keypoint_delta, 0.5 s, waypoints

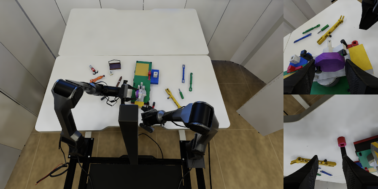R 96 889 387, 24 84 49, -85 -6 52, 39. L -20 850 490, 89 43 14, -11 50 -86, 48. Camera 968, 2 87 50, 100 -2 0

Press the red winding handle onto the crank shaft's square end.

R496542492487465564483473530 L500500500501494509499505490
